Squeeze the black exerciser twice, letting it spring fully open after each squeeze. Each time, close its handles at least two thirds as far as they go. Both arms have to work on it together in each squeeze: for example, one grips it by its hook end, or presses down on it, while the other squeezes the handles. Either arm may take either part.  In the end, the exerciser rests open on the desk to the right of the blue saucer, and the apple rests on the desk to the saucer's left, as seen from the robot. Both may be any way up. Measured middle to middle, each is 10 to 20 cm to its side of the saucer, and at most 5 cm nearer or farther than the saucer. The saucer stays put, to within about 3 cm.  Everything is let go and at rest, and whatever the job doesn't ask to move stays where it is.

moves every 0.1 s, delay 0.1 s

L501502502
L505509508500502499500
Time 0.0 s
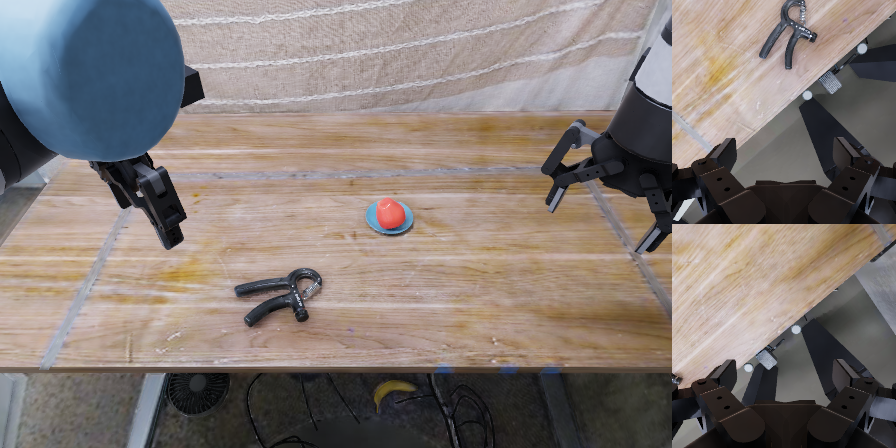C546 R576584330497600498576501435085 L453582331499600498575500434085

L510520516501505497500
L516533526501508496500
L522548534501511494500
L526561540502514493500
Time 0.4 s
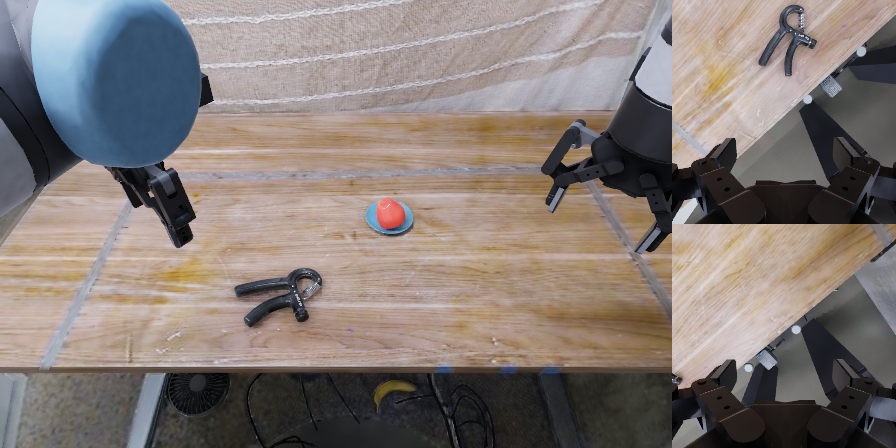C546 R576584330497600498576501435085 L455586334501600499572499431085

L528573543503516491500
L528583543504518490500
L527590540505520490500
L525594535505521490500
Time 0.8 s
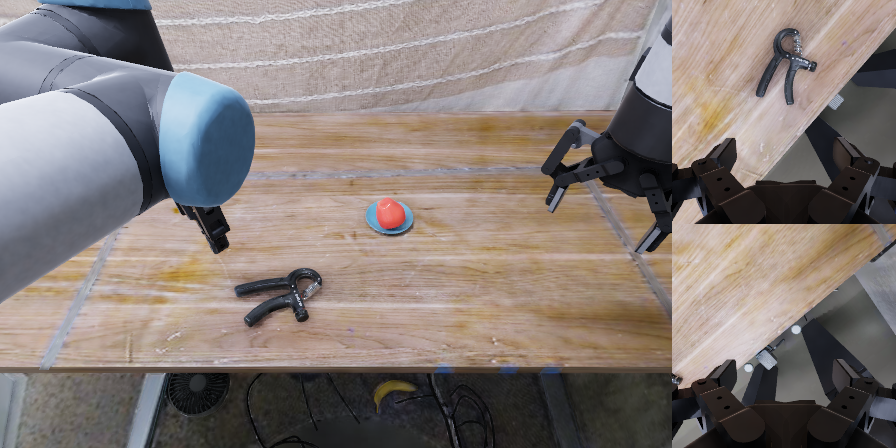C546 R576584330497600498576501435085 L462601345508600501563496422085

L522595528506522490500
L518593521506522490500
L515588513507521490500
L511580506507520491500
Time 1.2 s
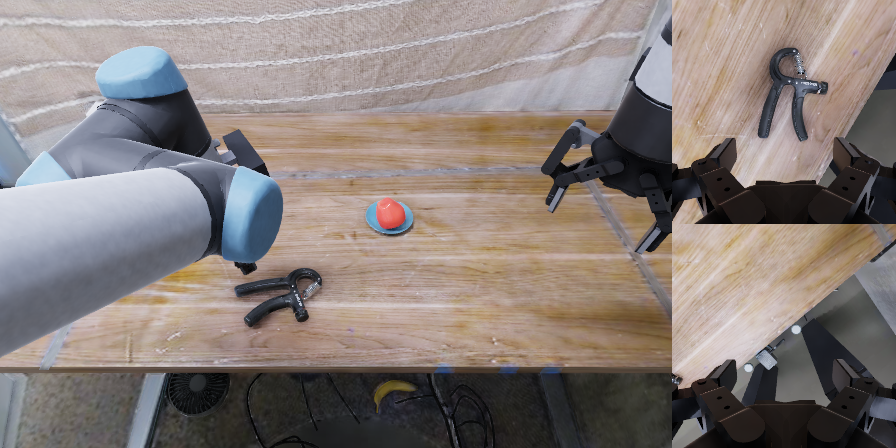C546 R576584330497600498576501435085 L468623353517598504548496412085

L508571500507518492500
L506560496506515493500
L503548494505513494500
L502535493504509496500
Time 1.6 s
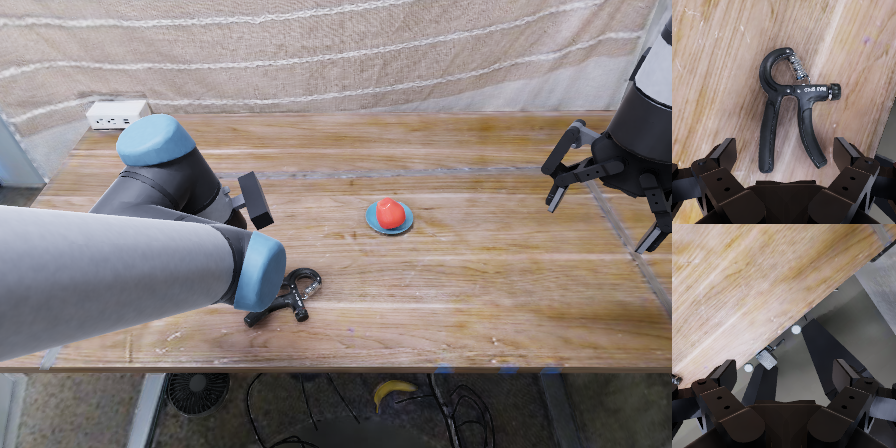C546 R576584330497600498576501435085 L470641355525597507533498406085

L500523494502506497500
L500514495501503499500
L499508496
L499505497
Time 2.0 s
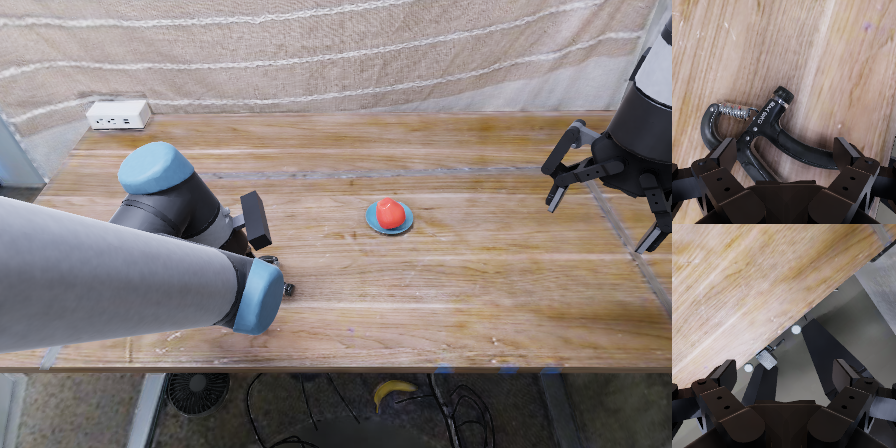C546 R576584330497600498576501435085 L471647354528596508527500404085

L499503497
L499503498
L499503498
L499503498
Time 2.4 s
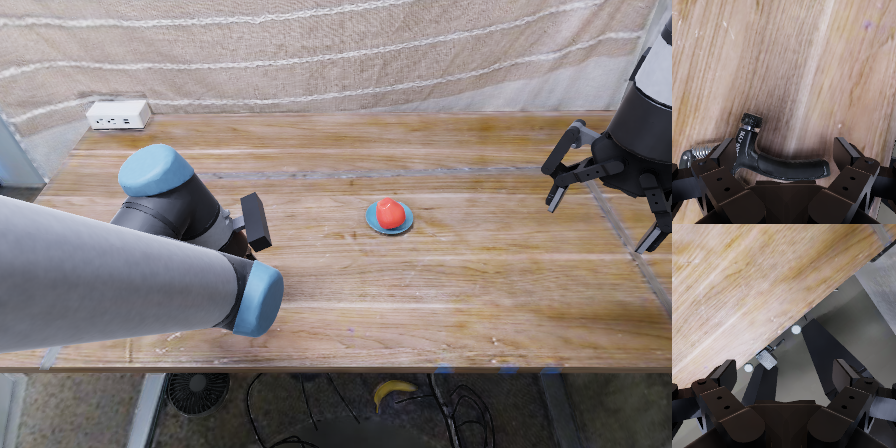C546 R576584330497600498576501435085 L471647354528596508527500404085

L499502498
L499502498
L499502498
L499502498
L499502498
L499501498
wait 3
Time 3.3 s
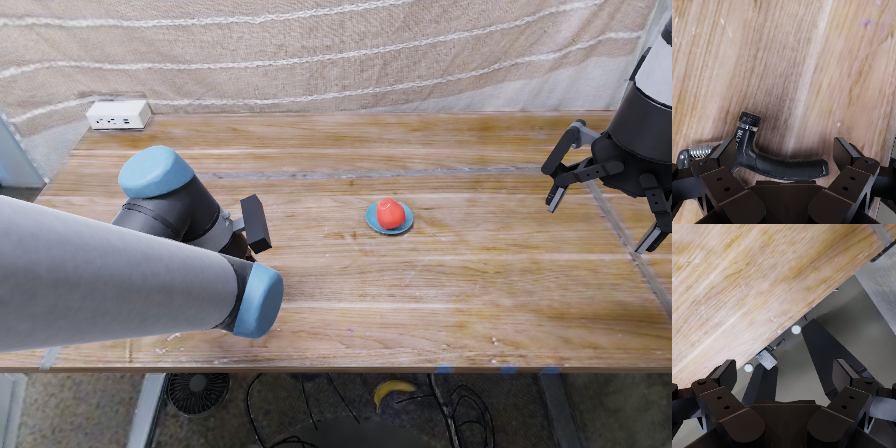C546 R576584330497600498576501435085 L470648353528596508527500404085

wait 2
L498500500500496500500
L497501500499491501500
L494501499499485502500
L492501499498478502500
L490501499498473503500
L488501499499468503500
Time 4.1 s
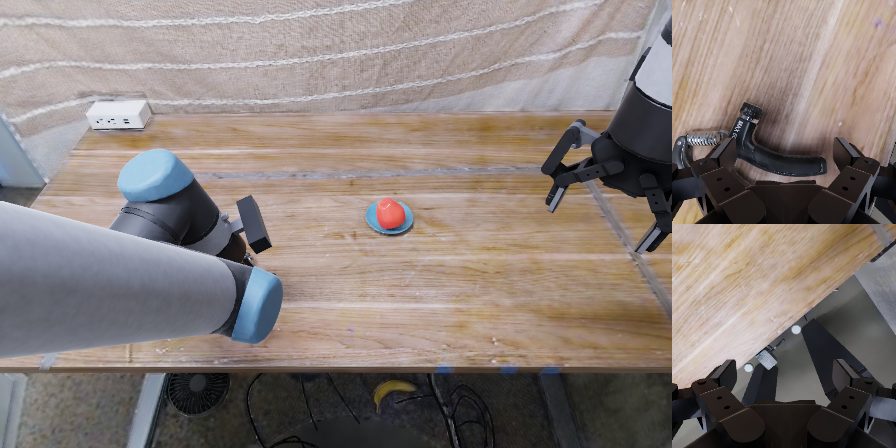C546 R576584330497600498576501435085 L469648353526596509538499407085

L487501499499463503500
L485501498500460502500
L485500498501458502500
L484499498502457501500
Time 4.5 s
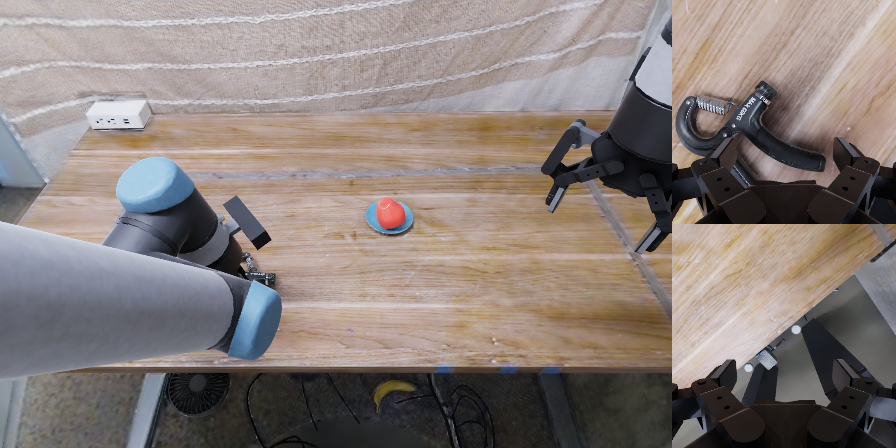C546 R576584330497600498576501435085 L466649352519597515563499422085

L484499499502457500500
L485498499503459499500
L485498500503461498500
L487497500504465498500
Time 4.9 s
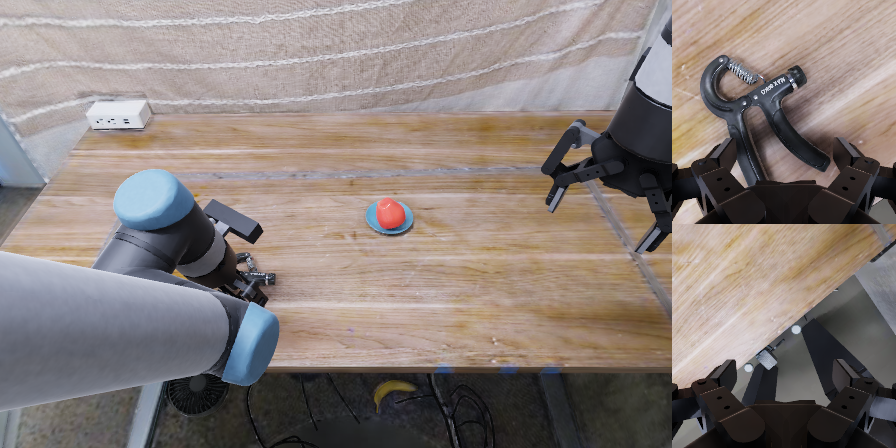C546 R576584330497600498576501435085 L462649352512597522586501449085

L489497500504469498500
L491497500504475498500
L494497500503481498500
L496498500502488499500
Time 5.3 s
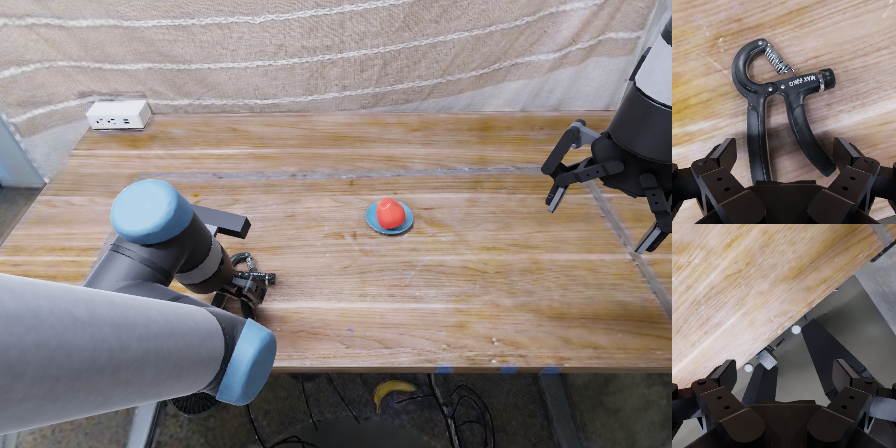C546 R576584330497600498576501435085 L458649351507596527596501473085

L498498500501493499500
L500498501501497499500
hold
hold
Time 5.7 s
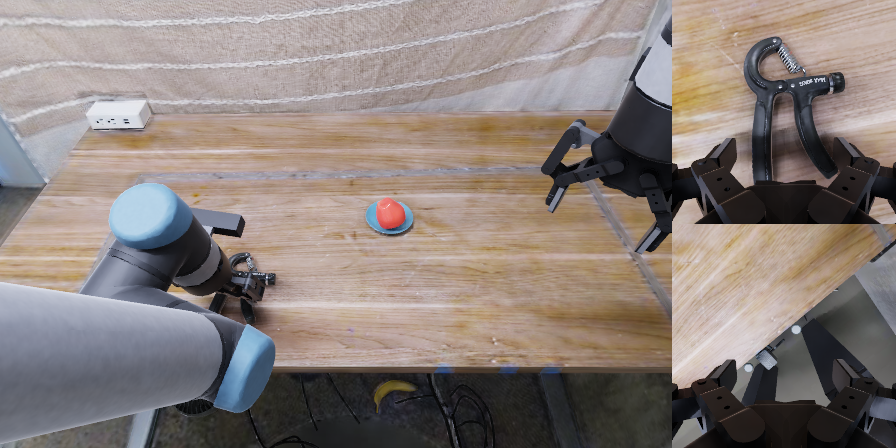C546 R576584330497600498576501435085 L458648351505596528598500481085

hold
R499500503500499500500
R494499512499496500500
R486499527499491501500
R475500545498485501500
R460504564497479502500
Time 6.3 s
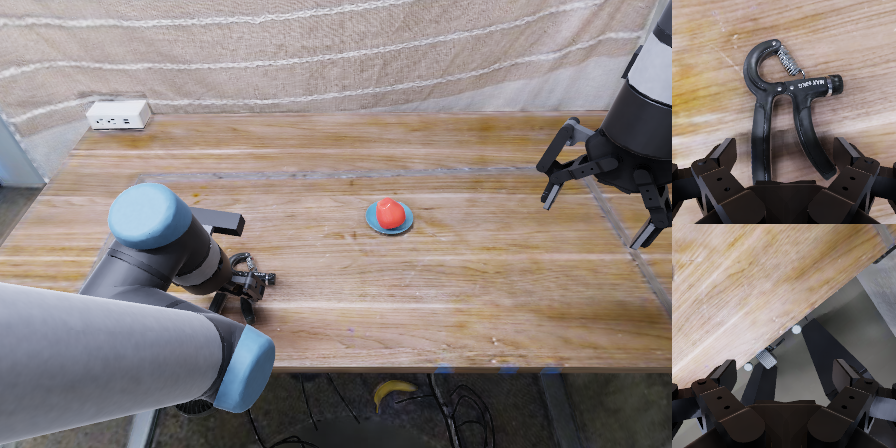C546 R574584332497600498578501437085 L458648351506596529598500481085

R442510581496473502500
R421521593495468502500
R432519575496474502500
R413530578496472501500
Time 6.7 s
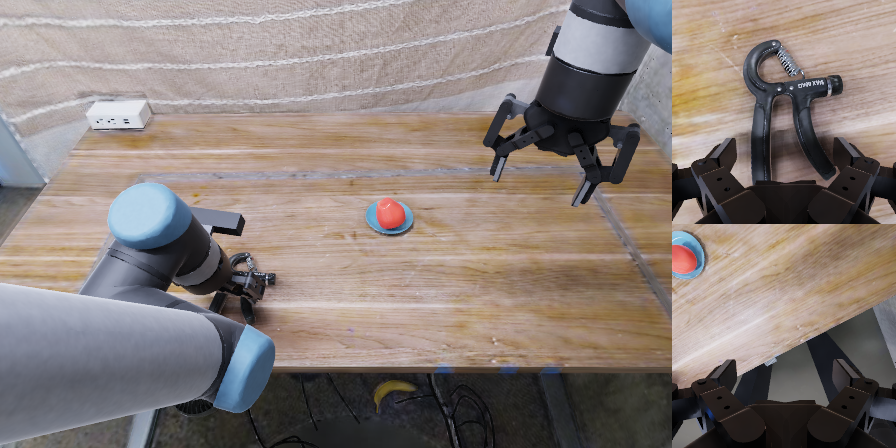C546 R565585347496600494587500451085 L458648352506596529598500481085

R391544577495469501500
R408538561496475501500
R385553560496472501500
R411542541497479501500
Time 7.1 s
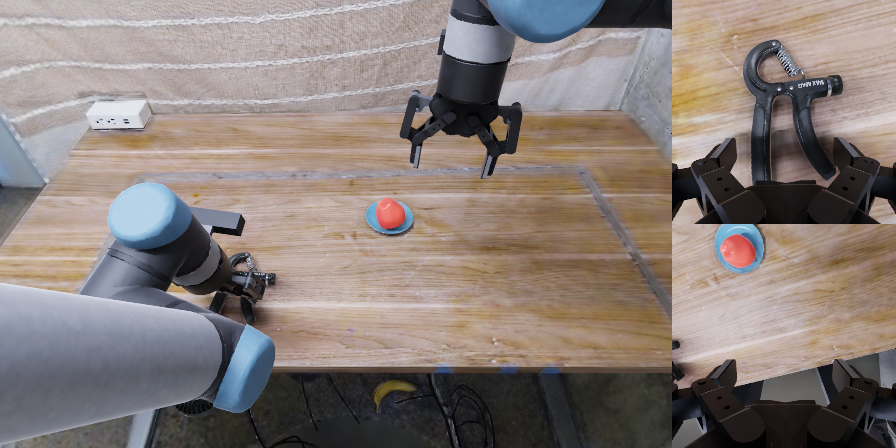C546 R541594367498599489597500476085 L458648352506596529598500481085

R387557539496475501500
R412545527497481500500
R387562523496477500500
R412549515497482500500
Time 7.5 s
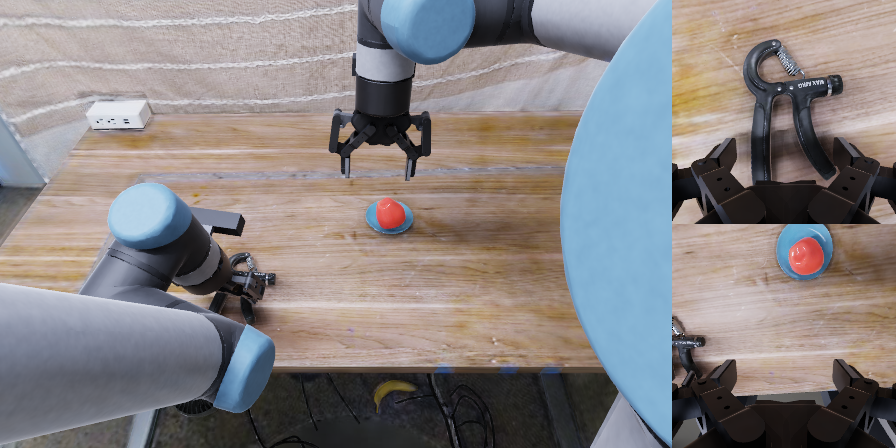C546 R517606376499599485600500495085 L458648351506596529598500481085

R390566508497478500500
R375579498496476500500
R397566495497480500500
R390573486497479500500
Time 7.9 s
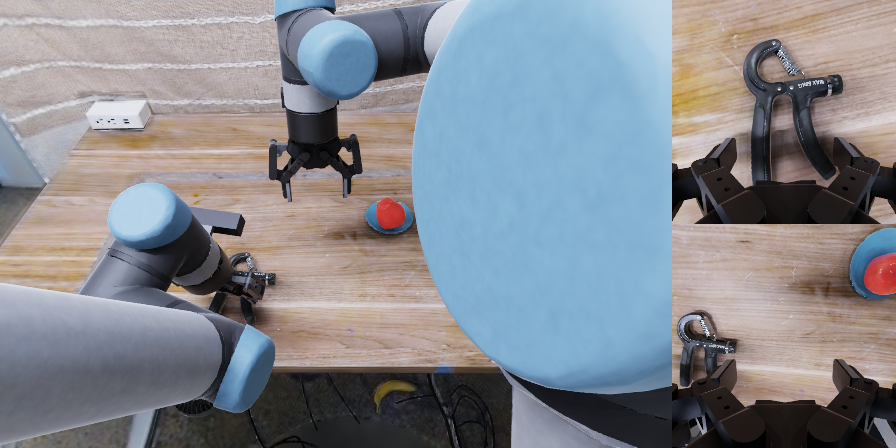C546 R492621379502598483599500512085 L458648351506596529598500481085

R395573479497480500500
R419557482498485500500
R427553480498486499500
R446541483499489499500
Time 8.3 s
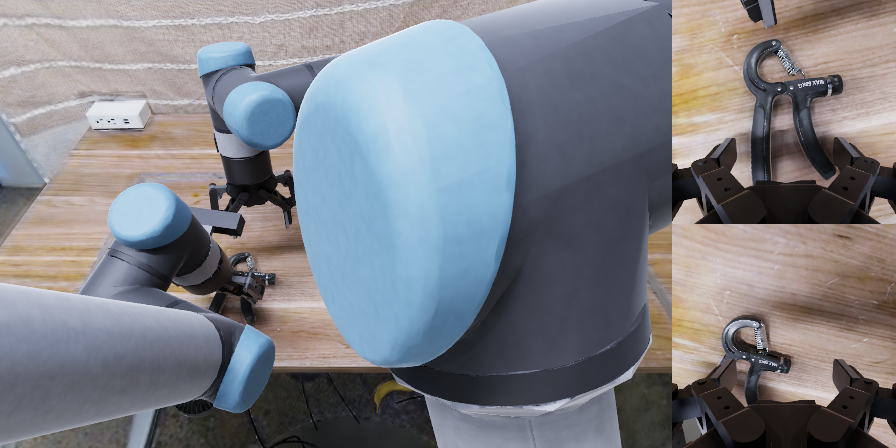C546 R468637375505598481596500528085 L458648351506596529598500481085

R463528487499493500500
R477518492499495500500
R487510496
R493505498
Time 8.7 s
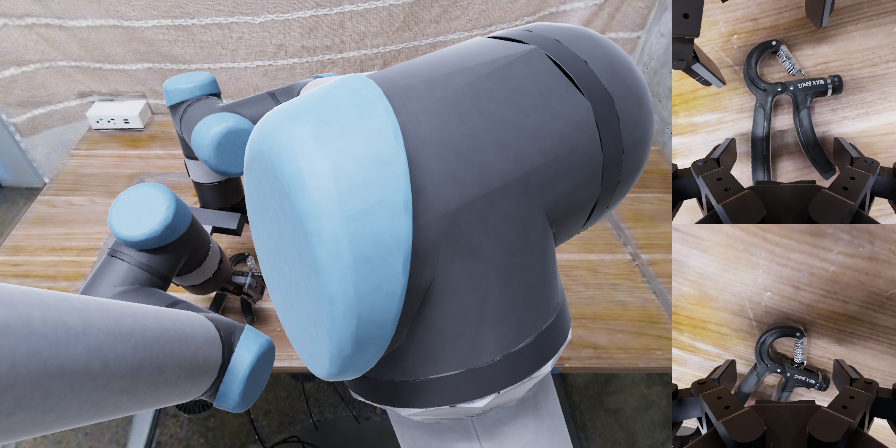C546 R459644372507598480594500534085 L458648351506596529598500481085

R496503499
R497502500
R498502500
R498501500
R498501500
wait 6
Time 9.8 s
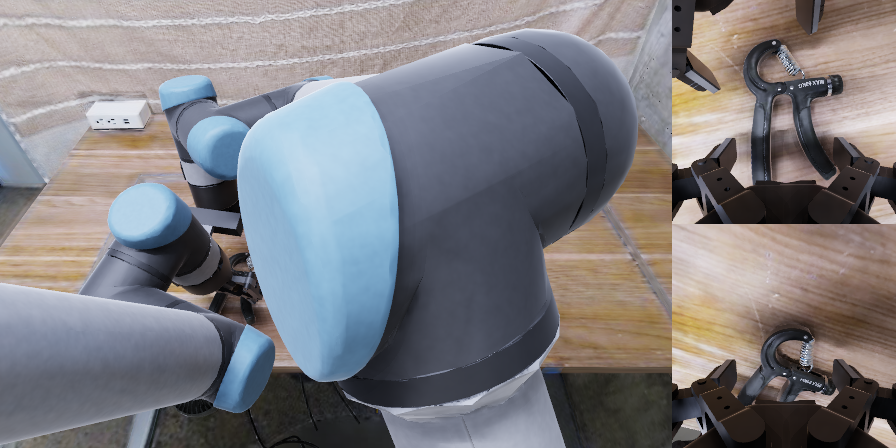C546 R457646371507598480594500535085 L458648351506596529598500481085

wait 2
R501506498 L501504501500499500500
R502511497 L501508501500498500500
R503516496 L502511502
R503518495 L502513502500497500500
R503519495 L503513503
R503518495 L503513502
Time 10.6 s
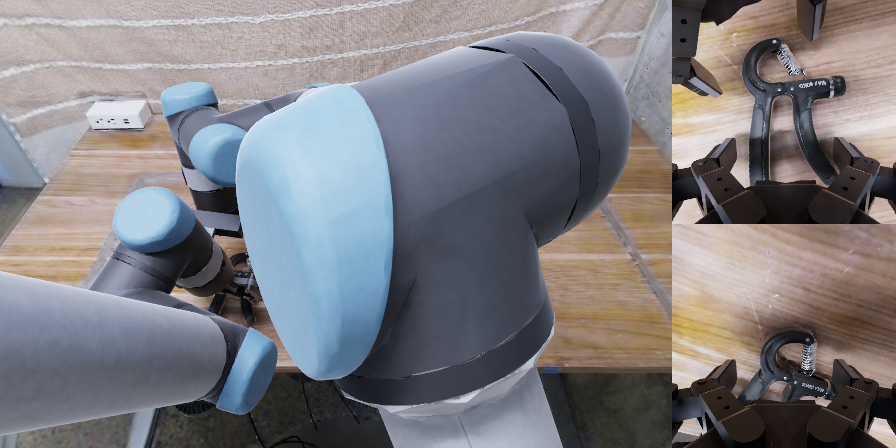C546 R457648371507598480594500535085 L458650352505596529598500482085

R503517496 L503512502500498500500
R503516496 L502511502
R503513496 L502509501
R503511497 L501509502
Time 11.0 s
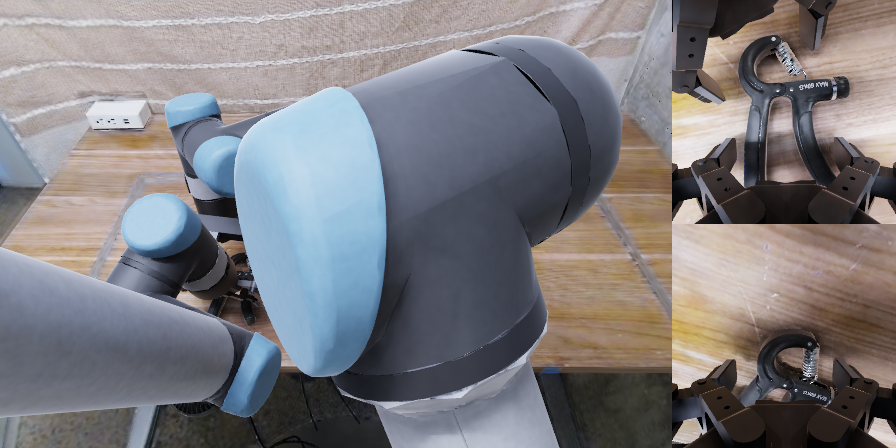C546 R458652370507598480594500535085 L459653353505595529599500484085

R502509497 L501509502
R502507498 L501507501
R502505498500500500493 L501505501
R501503498500500500493 L501503501
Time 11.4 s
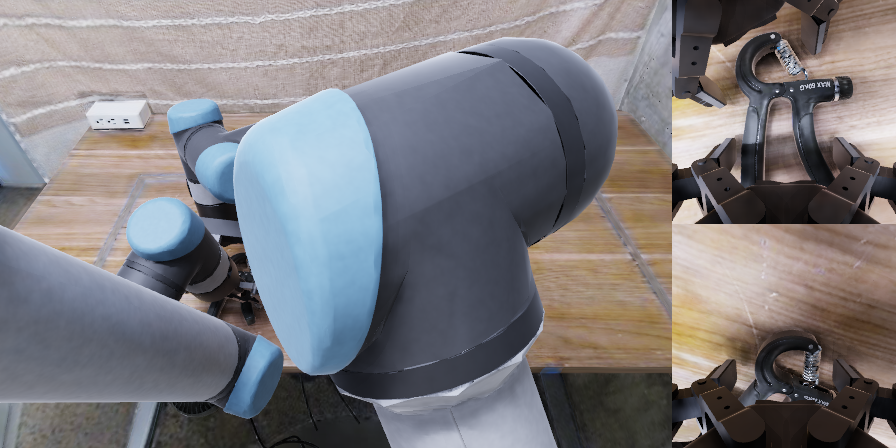C546 R458654370507598480594500535085 L459655353505595529599500484085

R501502499500500500482 L500502500
R501501499500501500482
R501500499500501500460 L500501500
R501499499500500500460
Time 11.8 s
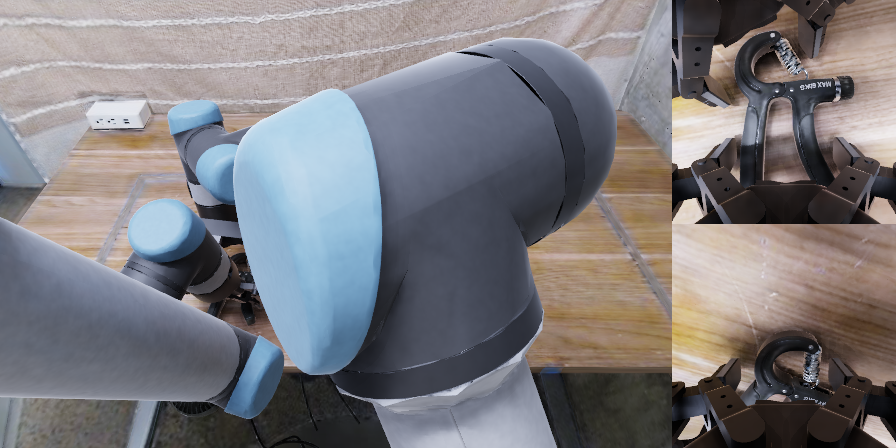C546 R458654370507598480594500535078 L459655353505596529599500484085

R501498500500500500460 L500500500
R501497500500500500460 L500499500
R501490500500500500460 L500493500
R501483499500500500460 L500488500
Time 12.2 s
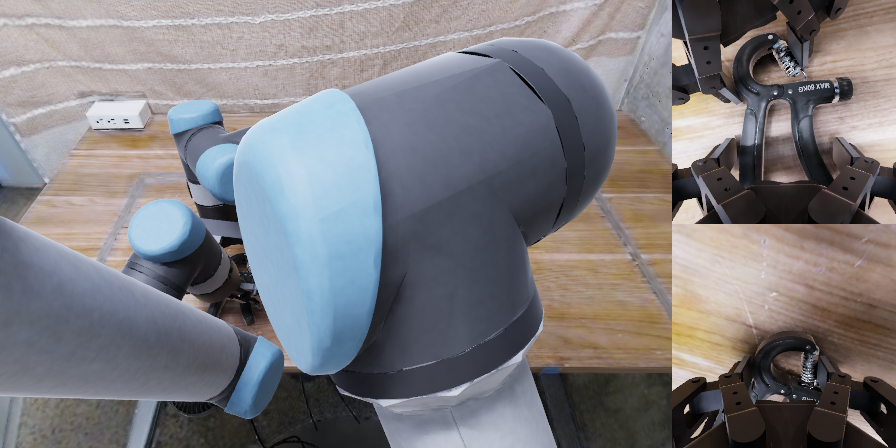C546 R458654370507598480594500535056 L459655353505596529599500484085

R501483500500500500460 L500488500
R501484500 L501490501
R500488501 L501493501
R500491501 L501495501
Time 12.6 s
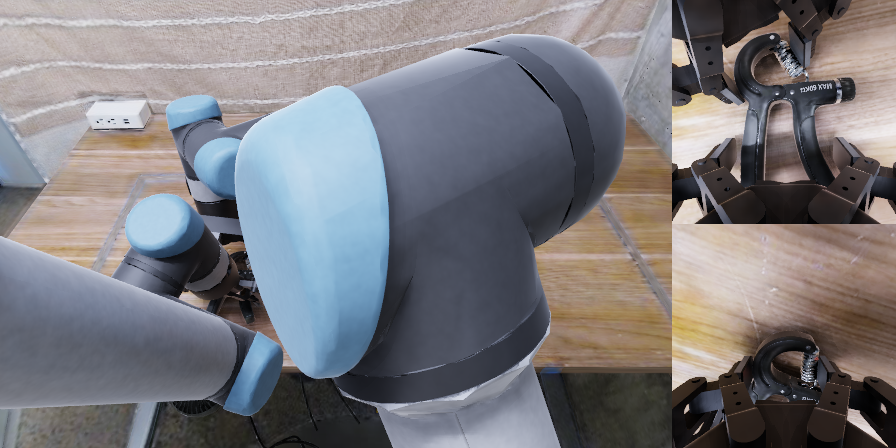C546 R458652369508598479594500535056 L459653353505596529599500484085

R500493501 L501497501
R500494501 L500498501
R500494501 L500498501
R500494502 L500498501
R500494501 L500498501
R500495501
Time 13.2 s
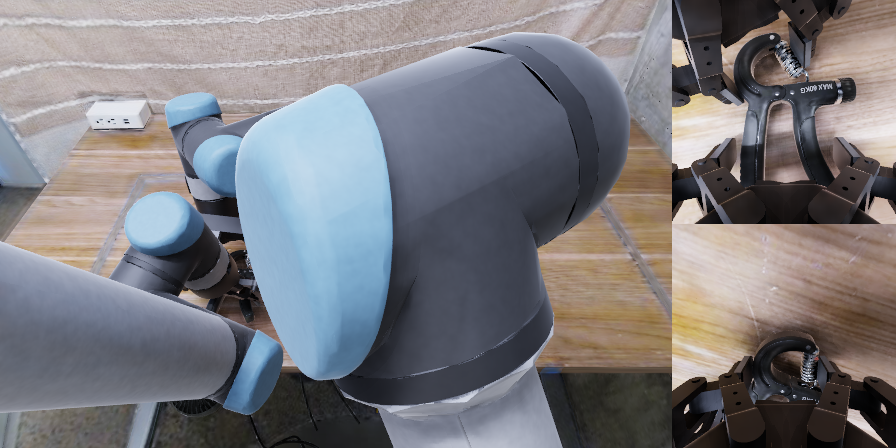C546 R458651369508598479594500535056 L459653353505596529599500484085

R500496501
R500497501
R500497501
R500497501
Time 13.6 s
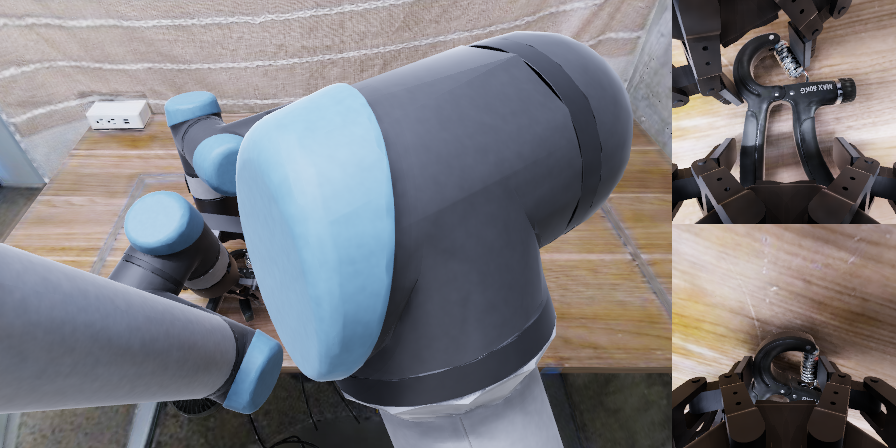C546 R458651369507598480594500535056 L459652353505596529599500484085

R500498501
hold
hold
hold
